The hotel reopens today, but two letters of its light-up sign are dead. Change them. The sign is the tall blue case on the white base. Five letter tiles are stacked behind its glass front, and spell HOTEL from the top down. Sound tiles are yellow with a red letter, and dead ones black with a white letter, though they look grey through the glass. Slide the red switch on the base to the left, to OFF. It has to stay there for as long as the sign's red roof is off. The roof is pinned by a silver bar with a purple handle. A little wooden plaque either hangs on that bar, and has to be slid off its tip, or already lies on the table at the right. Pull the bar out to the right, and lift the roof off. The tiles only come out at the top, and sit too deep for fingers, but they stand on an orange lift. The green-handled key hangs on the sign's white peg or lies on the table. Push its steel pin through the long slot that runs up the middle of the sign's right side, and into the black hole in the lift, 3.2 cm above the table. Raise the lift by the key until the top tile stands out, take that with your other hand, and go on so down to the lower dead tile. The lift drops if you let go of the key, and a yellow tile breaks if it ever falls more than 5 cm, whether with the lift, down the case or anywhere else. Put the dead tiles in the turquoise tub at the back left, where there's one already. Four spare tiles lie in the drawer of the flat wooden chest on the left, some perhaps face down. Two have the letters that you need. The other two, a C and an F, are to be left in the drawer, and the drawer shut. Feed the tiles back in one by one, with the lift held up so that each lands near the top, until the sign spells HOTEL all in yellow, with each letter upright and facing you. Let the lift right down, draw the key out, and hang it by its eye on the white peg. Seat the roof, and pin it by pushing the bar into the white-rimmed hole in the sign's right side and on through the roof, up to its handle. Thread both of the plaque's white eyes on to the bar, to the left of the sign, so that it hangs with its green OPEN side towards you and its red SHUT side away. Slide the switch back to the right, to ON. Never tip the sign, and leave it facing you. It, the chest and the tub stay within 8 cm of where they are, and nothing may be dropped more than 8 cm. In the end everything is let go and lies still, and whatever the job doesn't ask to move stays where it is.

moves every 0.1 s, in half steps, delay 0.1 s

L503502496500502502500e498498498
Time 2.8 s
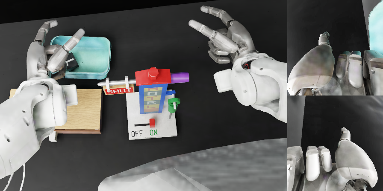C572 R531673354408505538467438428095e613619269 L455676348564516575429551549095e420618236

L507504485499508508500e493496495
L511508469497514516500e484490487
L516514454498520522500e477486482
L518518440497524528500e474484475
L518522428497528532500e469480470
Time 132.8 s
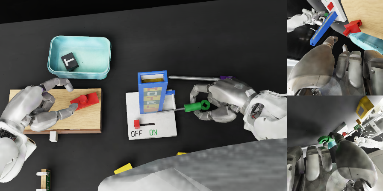C572 R535711311438578487520499402016e615617269 L456687309577557529464500593032e407614216

hold
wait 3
R506500501
R510500500
R512500500
R513500498
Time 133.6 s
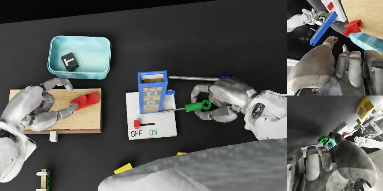C572 R536711312439578488519500402016e615617268 L456687309577557529464500593032e407614216

R511500498
R509500495
R505500495
R505500497
R505500497
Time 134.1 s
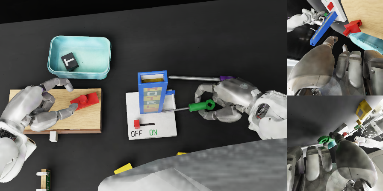C572 R538711312439578488519500402016e617616268 L456687309577557529464500593032e407614216

R507502497
R507502497
R507500495
R507500495
R507500497
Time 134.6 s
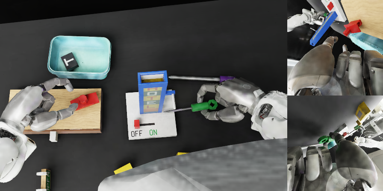C572 R540711312438578488519500402016e617616267 L456687309577557529464500593032e407614216

R505500497
R505502497
R507502497
R507500497
R503500496
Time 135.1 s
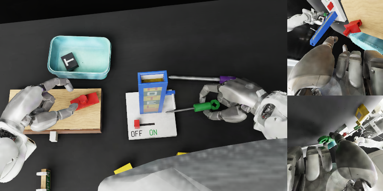C572 R542711312439578488519500402016e618616267 L456687309577557529464500593032e407614216

R499500496
R499500496
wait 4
R500502502
R499502506502504500500
R497500506502506500500
R497500506500506498500
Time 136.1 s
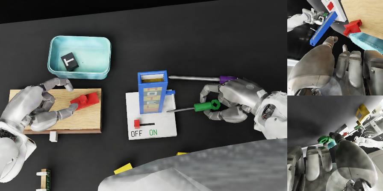C572 R542711312438578489517500402016e618616267 L456687309577557529464500593032e407614216

R499502508500506498500
R499502508500506498500
R499502506
R499500508500506500500
R499500508500508498500
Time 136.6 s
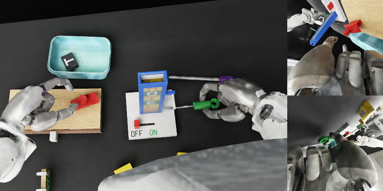C572 R541712314439579492512500401016e617616267 L456687309577557529464500593032e407614216

hold
hold
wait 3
R498500502
R494500501
R494500499
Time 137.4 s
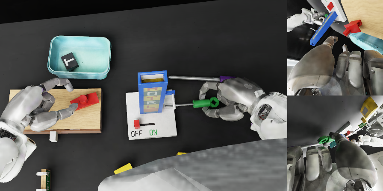C572 R541712314439579494510500401016e617616267 L456687309577557529464500593032e407614216

R494500499
R492500499
R494500499
R496500499
R494500501
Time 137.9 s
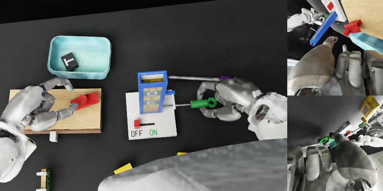C572 R539712314439579494510500401016e616616268 L456687309577557529464500593032e407614216

R492500501
R494500499
R494500499
R494500499
R494500499
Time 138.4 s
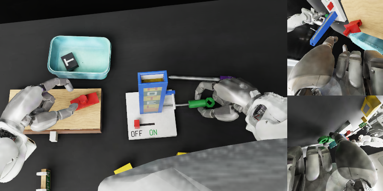C572 R538712314439579494510500401016e616617268 L456687309577557529464500593032e407614216

R494500499
R494500499
R494500501
R492500501
R494500499
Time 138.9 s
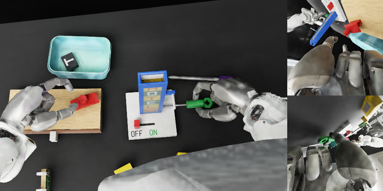C572 R536712314439579494510500401016e615617268 L456687309577557529464500593032e407614216

R496500499
R494500499
R492500499
R492500501
R494500501
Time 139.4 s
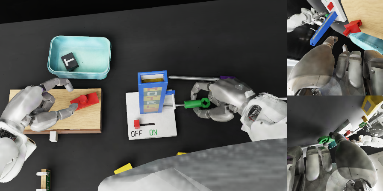C572 R534712313439579494511500401016e614617269 L456687309577557529464500593032e407614216

hold
hold
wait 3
R490500498
R482500497
R478498498
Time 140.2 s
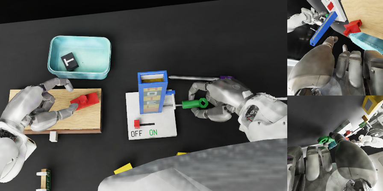C572 R532712313439579494510500401016e613618269 L456687309577557529464500593032e407614216

R478498498
R478500496
R478500496
R486484498
R496466499
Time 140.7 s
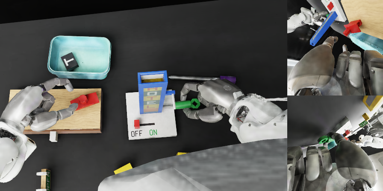C572 R527709313439579494510500401016e612616271 L456687309577557529464500593032e407614216

R500460502
R500460502
R502460502
R502460500
R502478500
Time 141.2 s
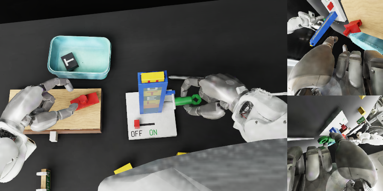C572 R527700313439579493510500401016e615612271 L456687309577557529464500593032e407613216

R502494502
hold
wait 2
L528468501499506504500
L559434500499510506500
L565418501499512506500
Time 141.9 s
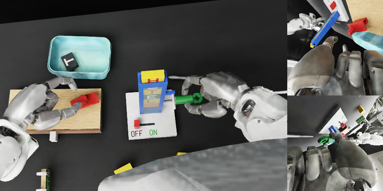C572 R527699313439579494510500401016e616610271 L463680309576559526468500595032e406611216

L561420500499512506500
L559420502499512506500
L561418500499514508500
L567422501499514508500
L570424504501512506500
